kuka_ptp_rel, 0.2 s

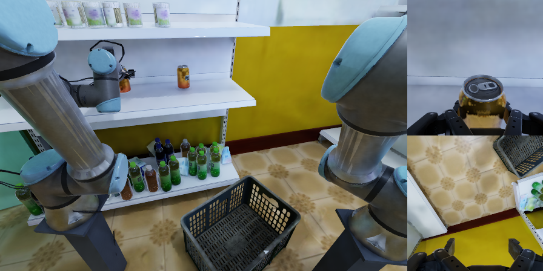R joints 45 -127 111 -96 -70 -41, 375 -547 929, 49 0 -87, 1 100 1, 88. L joints -82 -75 -144 13 100 -185, 486 470 816, 85 30 -44, 33 -94 0, 67. Camera -347 15 1086, 82 7 -57, 9 -100 0

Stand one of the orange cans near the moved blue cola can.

L: PTP_REL {A1 7.47, A2 1.75, A3 -1.00, A4 -0.87, A5 0.74, A6 -0.30}
L: GRIP(26.0)
